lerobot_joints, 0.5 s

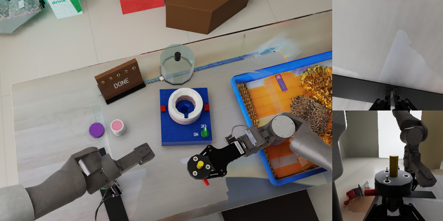R joints 26 64 -63 -93 61 -32 68, 272 -97 165, -15 99 1, 99 15 0, 20. L joints -98 32 129 -109 -88 56 3, 329 143 17, 0 2 -100, -96 -28 0, 7. Camera 160 26 985, 34 -11 -93, -31 -95 0
{"right_j1.pos": 26.1, "right_j2.pos": 63.9, "right_j3.pos": -62.9, "right_j4.pos": -92.5, "right_j5.pos": 60.9, "right_j6.pos": -32.1, "right_j7.pos": 67.8, "right_grip.pos": 28, "left_j1.pos": -98.2, "left_j2.pos": 31.5, "left_j3.pos": 129.3, "left_j4.pos": -109.1, "left_j5.pos": -87.8, "left_j6.pos": 55.8, "left_j7.pos": 2.7, "left_grip.pos": 10}

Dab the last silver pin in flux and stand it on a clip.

{"right_j1.pos": 26.1, "right_j2.pos": 63.9, "right_j3.pos": -62.9, "right_j4.pos": -92.5, "right_j5.pos": 60.9, "right_j6.pos": -32.1, "right_j7.pos": 67.8, "right_grip.pos": 0, "left_j1.pos": -98.8, "left_j2.pos": 30.3, "left_j3.pos": 131.3, "left_j4.pos": -108.7, "left_j5.pos": -88.6, "left_j6.pos": 53.9, "left_j7.pos": 3.1, "left_grip.pos": 11}
